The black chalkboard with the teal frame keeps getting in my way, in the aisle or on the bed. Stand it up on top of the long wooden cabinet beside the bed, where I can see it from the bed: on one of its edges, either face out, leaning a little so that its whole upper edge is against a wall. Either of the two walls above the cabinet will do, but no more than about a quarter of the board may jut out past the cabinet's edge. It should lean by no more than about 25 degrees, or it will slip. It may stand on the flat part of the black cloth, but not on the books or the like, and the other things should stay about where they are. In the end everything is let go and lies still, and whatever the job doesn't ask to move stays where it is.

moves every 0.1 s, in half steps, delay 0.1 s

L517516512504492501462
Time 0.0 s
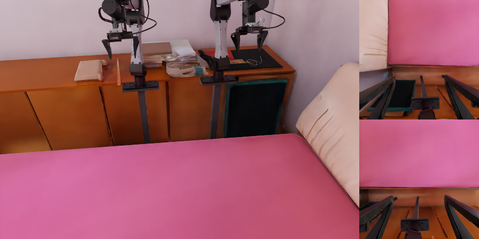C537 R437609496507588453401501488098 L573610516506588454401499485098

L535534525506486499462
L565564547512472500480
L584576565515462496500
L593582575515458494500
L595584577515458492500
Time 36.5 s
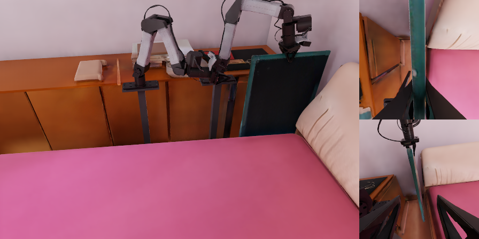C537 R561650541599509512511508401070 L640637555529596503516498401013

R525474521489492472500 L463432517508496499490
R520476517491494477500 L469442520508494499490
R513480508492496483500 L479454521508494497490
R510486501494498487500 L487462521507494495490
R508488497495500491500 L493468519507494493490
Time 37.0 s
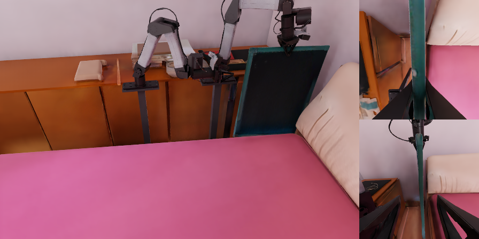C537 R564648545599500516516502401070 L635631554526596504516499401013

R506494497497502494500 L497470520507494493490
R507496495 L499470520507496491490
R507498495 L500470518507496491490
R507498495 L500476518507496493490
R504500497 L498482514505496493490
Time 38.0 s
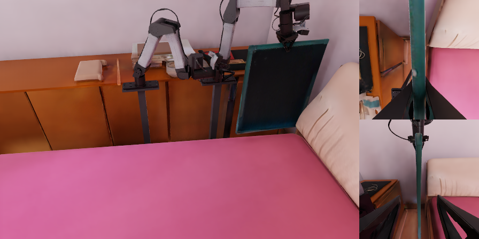C537 R565646545599497517517500401070 L635627557530595507518502402013

L502506496
L502506496
L502506496
R520500503 L502506496
R540498505500500498500 L502506498
R567498511 L502506498
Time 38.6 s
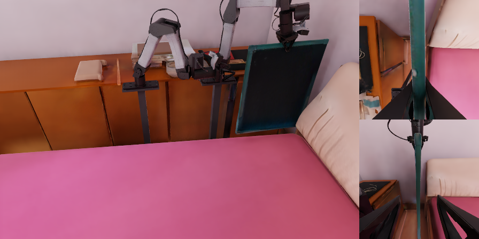C537 R568645545599495516516499401070 L635627557530595507518502402013

R581504512502500500500 L502506498
R589510512504500502500 L502506498
R590514510 L502506498
R584518507505502505488 L500506498
R578518506505502507488 L500506498
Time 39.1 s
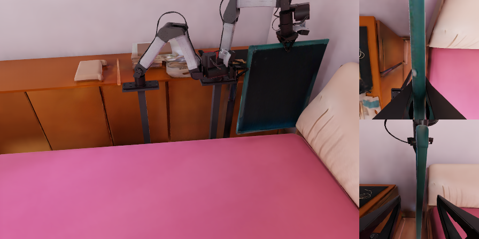C537 R586643549598490518518497402065 L635627557531595507518501402013

R570520505505502507485 L500504500
R564520504505502507491
R550520502505502509487
R540522501505502509492
R526522499505502509490
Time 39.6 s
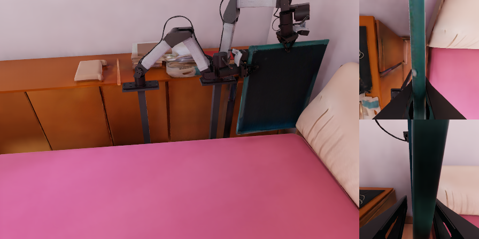C537 R598643551598488518518497402042 L635627556531595507518501402013

R520520499505502509494
R512520498505502509500
R506518497505502509500
R504516499505500507500
R502516498503500506500
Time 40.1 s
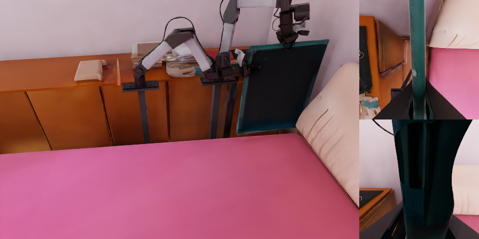C537 R600643551598489517517498401037 L635627556531595507518501402013

R502516498503500506500
R502516498503500506500
R502514498503500506500
R502510498
R502506500
R500502500
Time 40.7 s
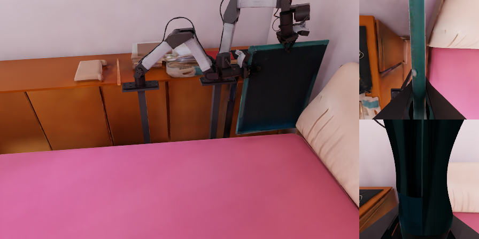C537 R601645551598491517517499401037 L635628556530595507518501402013

hold
R500502500502500500463
R500500500502500500463
R500500500502500500485
R500500502500498500486 L494500501
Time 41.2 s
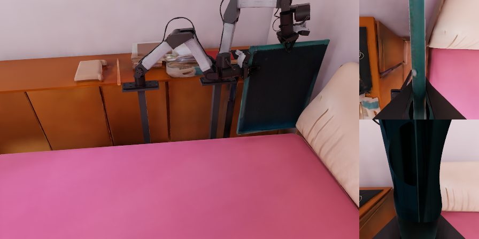C537 R601645550598491516516500401015 L636628556531595507518501402013

R500500502500498500486 L494500499
R500500502500498500486 L494500499
L494500499
L494500501
R494472501497500492490 L494500501
R490446501496500483490 L494500499
R484424502495500475490 L494500501
R478402501494500469490 L494500501
R475394503492500467490 L494500501500500502540
R473386503493500463490 L496500499500502502540
R473382503491500463490 L492472499501502494537
R478344501489500448490 L488456498503500490509
R484290500485500429490 L488432498506500483505
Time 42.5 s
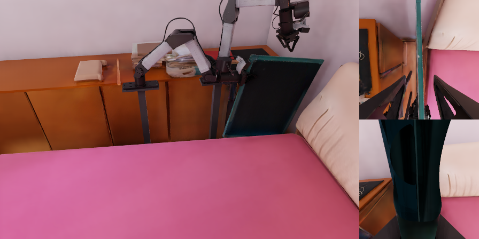C537 R598665551598514516515509402015 L635622556535594505517499402059

R490242499481500411490 L489416505509498475500
R494212499479500400490 L493416511512496473500
R496204499477500396490 L496424516514496474500
R494208499477498398490 L479438552512496473500
R494216501479498400490 L461448586510498471500
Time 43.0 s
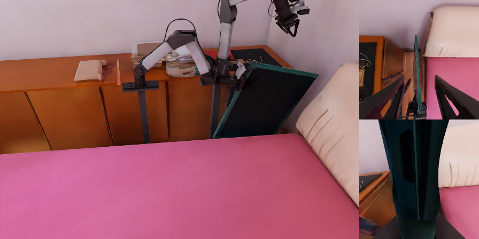C537 R598667551597517516514510402015 L632602555554584505515496401060

R490228501480498405490 L440470605510500469500
R486244502481498411490 L438484607510502467500
R481272504482498419490 L453508581512506473500
R479308507483498427490 L474522557513506477500
R479350505486500438490 L505526521512508487500
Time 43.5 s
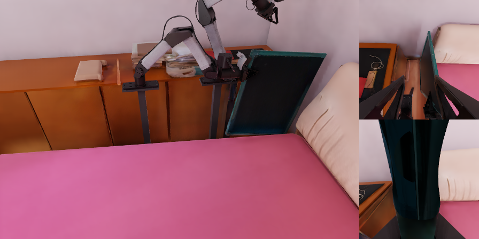C537 R600646551599500517517503402015 L614596577571570508517494402060

R479392503489502448490 L526522499509508495500
R482424500491504459490 L537514491506506499500
R484444498492504467490 L538518489504504502500
R486452496494504471490 L534520490503502504500
R486452496494504471490 L529520492
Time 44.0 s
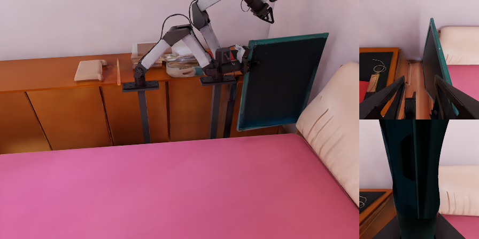C537 R599639552598490519519499402015 L613596578574567507514495401060

R486452498494504471490 L525518493
R486452498494504471490 L517512496
R486452498494504471490 L508504499
R486450498494502471490
R486450498494502471490 L496498501
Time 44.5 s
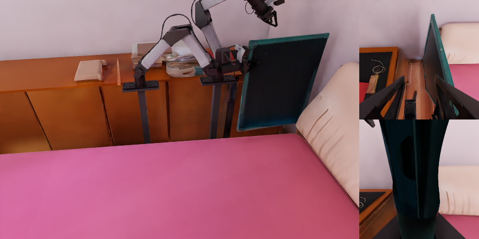C537 R600638551598490517517499402015 L618599576572569508513497401060

R486450502494500471490 L496498501
R485450504494500471490 L496500501
R485450504494500471490
R485450504494500471490
R485450504494500471490
R483448504492500471490
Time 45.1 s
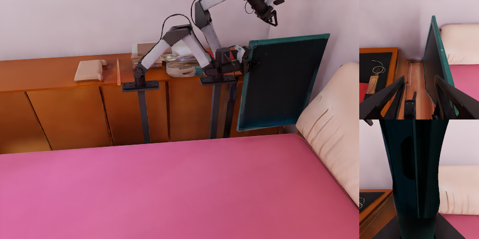C537 R600639551598490517517500401015 L617598577572569508513497401060

R483444504492500469490
R483438504492500469490
R485432504492500467490
R483426504492500467490
R483426504492500467490
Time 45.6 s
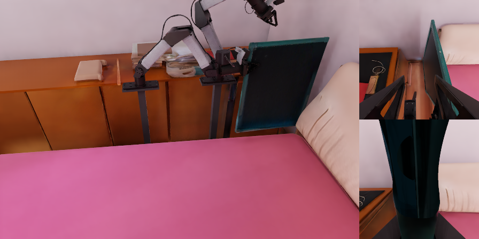C537 R599642551598492517517500401015 L617598577572569508513497401060

R483426504492500465490
R471396504491500461490 L494502503500502500510
R457366507490502454490 L487504504500502498510
R434342508492502455490 L479504507500504498506
R416312509492504453490 L475502507501504496500
R390266512491506448490 L466504510501506494500
R373230512491506442490 L460510511501508494500
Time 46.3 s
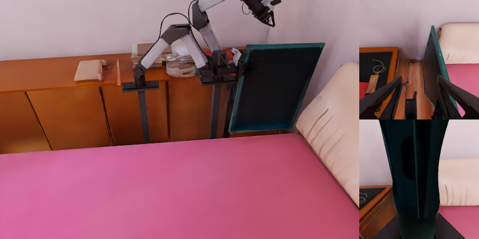C537 R592642552599497515515502401015 L613600578573568507512496401070

R360216510490510438490 L452512512499510490500
R354224507492512440490 L448512509500510488500
R351246501493520445490 L443518503498514486500
R351276495498528451490 L442520497496516483500
R372308475501540460490 L444536495496518481500
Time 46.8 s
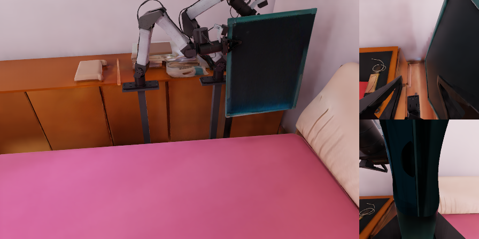C537 R568605553598480508507498400015 L599604581579562502507494400070

R393336454504552468490 L446542495497518477500
R428360430505560474490 L477552489503516478500
R451376413505564478490 L510554483507516477500
R480380389503566480490 L554542455509518477500
R496368374501566478490 L579522434508516473500
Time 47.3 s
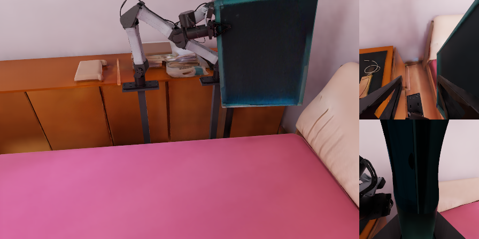C537 R557591542595481475475500403015 L593621578582557492492497400070

R511354364496558469490 L582500410500512466500
R522348358492554465490 L579494405493502463500
R526352358491546463490 L558496393487504462500
R529358367489538462490 L539496386481504461500
R533370373488530466490 L515496385477504463500
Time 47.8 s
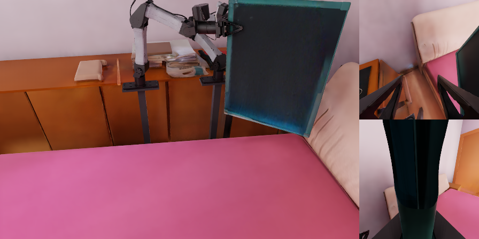C537 R566582511580483442441500419015 L602630556585547477471506405070

R538382380488524468490 L497498385475504462500
R536398394489518472490 L476500390472504464500
R532410407489514476490 L463502396470504466500
R521420428491508479490 L448496407468504468500
R515424445490504481490 L436490415468504470500
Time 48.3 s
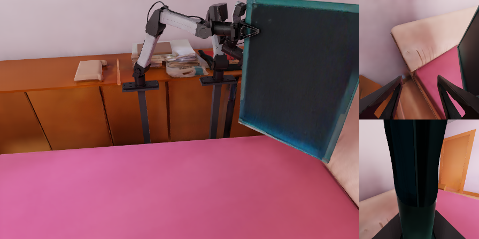C537 R575579484567483428427501432015 L594638532587530461456509411070

R506424467490500481490 L423474422465504471500
R501420480489498478490 L416462429465502473500
R496412498487494474490 L404446447465502475500
R491404511483494472490 L396438464467502476500
R488398517482492467490 L397438469470508484500
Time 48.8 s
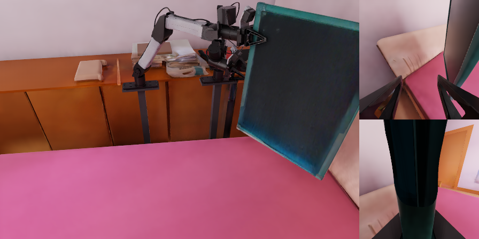C537 R578583476565490424424498435015 L573638516583511445444510417070

R487394521482492465490 L404448463475510493500
R485392520482492465490 L427466454480514499500
R485390520482492465490 L443474444481516504500
R486394518482492465490 L461480443481520506500
R488404519482492467490 L467486441481524504500
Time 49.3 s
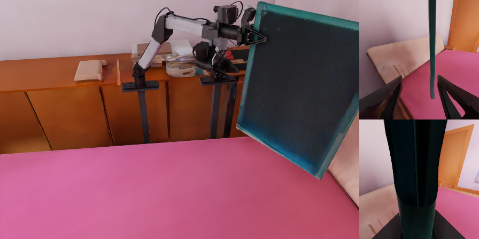C537 R578580477565489425424498435015 L559636507577502436436507424070

R488422515484494470490 L478488453482522502500
R489438511485496474490 L486496466484520500500
R487444508487500474490 L490494481486516500500
R485446506487502474490 L494490487488512500500
R483446504487502474490 L493490491492510499500
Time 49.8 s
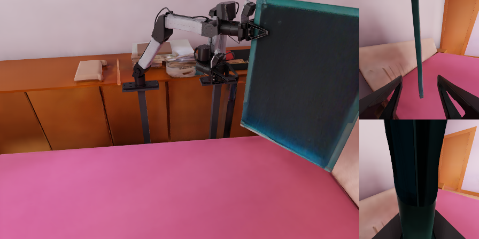C537 R579577478568486427427500432015 L556636502570498429429502430070

R483446504487502474490 L495494493494506499500
R483446504487502474490 L495498495
R483446504487502474490 L495500493
R483446504487502474490 L497502496
R483444504487502474490
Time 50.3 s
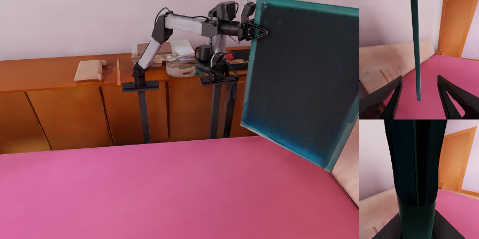C537 R579577478567486427427500432015 L556635501568496427427500431070

R483444506487502474490
R483444506487502474490
R485444506487500474490
R485442506487500474490
R485438508485500474490
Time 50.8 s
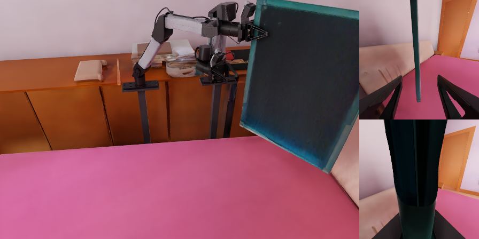C537 R579578478567487427426499433015 L556635501568496427427500432070

R485434508485500474490
R485436508485500474490
R485436508485500474490 L514498488
R485436508485500474490 L528494473500500498500
R485436508485500474490 L544490455499500496500
R485436508485500474490 L548484438497504496500
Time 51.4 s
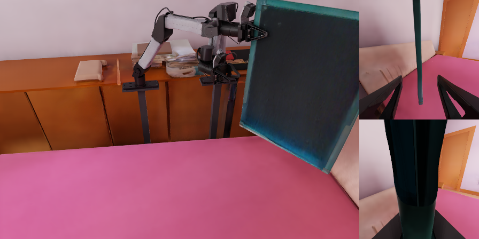C537 R579578478567487427426499433015 L561635499570495429429502430070

R485436508485500474490 L548478426495506495500
R485436508485500474490 L546470421493508495500
R485436508485500474490 L540472424493510495488
R485436508485500474490 L536472428493510495488
R485436508485500472490 L529476433493510495485
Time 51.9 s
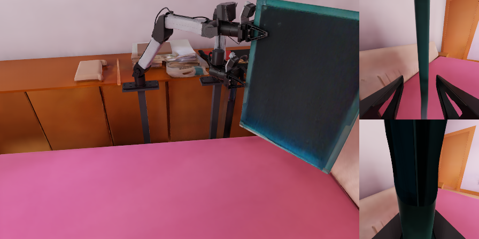C537 R579578478567487427426499433015 L574634487571493430430503429059

R485436508485500472490 L526476439492510497492
R485436508485500472490 L519476450494508497487
R485436508485500472490 L513476459494508497491
R485436508485500472490 L506480469494506497489
R485436508485500472490 L503486474496504498494
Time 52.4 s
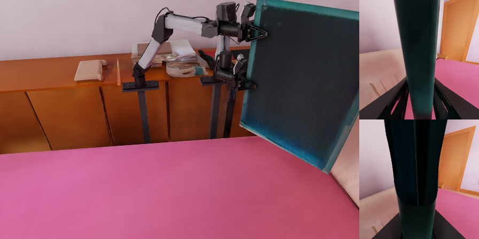C537 R579578478567487427426499433015 L580632479569490428428502430040

R485436508485500472490 L501488480
R485436508485500472490 L500484486
R485436508485500472490 L499482490
R485436508485500472490 L499484492
R485436508485500472490 L497484492
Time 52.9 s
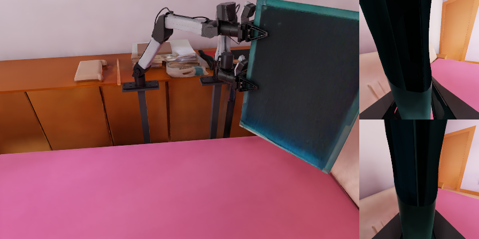C537 R579578478567487427426499433015 L580632478568490428428503431037

R485436508485500472490 L497484492
R485436508485500472490 L499486492
R485436508485500472490 L499492496
R487436510485500474490 L498494498
R487436510485500474490
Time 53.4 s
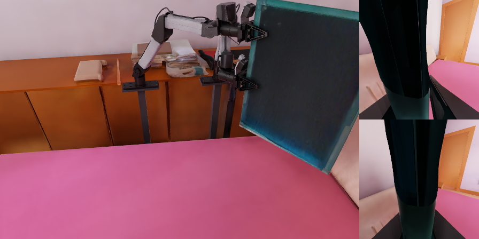C537 R578578477567487426426499433015 L580631477568489428427502431037

R487436510485500474490
R485436510485500472490
R485436508485500472490
R485436508485500472490
R485436508485500472490
R485436508485500472490
R485436508485500472490 L500500500500500500464
R485436508485500472490 L502500500500500500464
R485436508485500474490 L502500500500500500485
R487438510487500474490 L502502502502500500485
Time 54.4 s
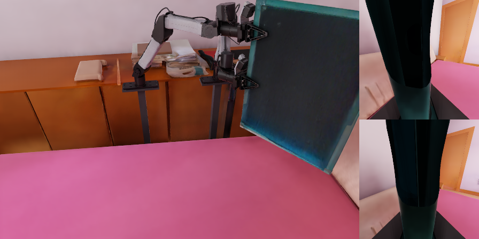C537 R578578477566487426426500433015 L579630476568488427427501432016

R487438510487500474490 L502502502502500500485
R487438510487500474490
R487438510487500474490
R489444509489500478490 L501484504496500499490
R491452507490500483490 L499466508490500501490
R493462505494500487490 L498452512486500500490
R496472503495500491490 L498438516482500502490
R499478504499500496540 L496432516480500499490
R500488502500500500540 L496428518476500499490
R490506517503500506536 L496428516474500501490
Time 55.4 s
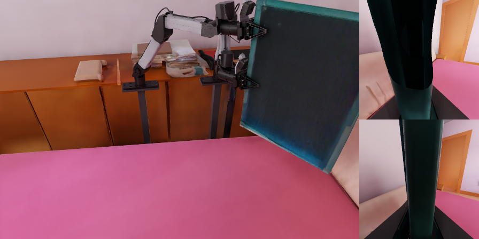C537 R574563479563472428426505433053 L580634477568495427428508432016

R501592520514500530507 L496400516457500503490
R514658532524498547500 L494368511441502502490
R521698537529498560500 L494344511427502505490
R510704544530500564500 L496332512419502506490
R494690550528504562500 L498328514416500507490
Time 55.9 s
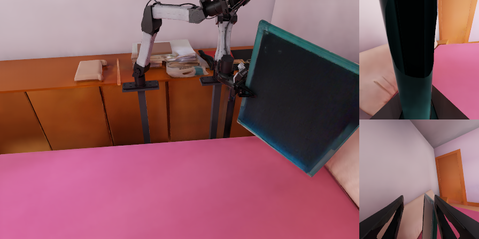C537 R558548494561460431429511431059 L579643477567507426427522436016

R471676541527508558500 L499316526416496507490
R456672527527512558500 L497308538418496508490
R447684491527520560500 L496296560422494508490
R449696461528524564500 L496304580432492509490
R466708435530524566500 L494314606442490509490
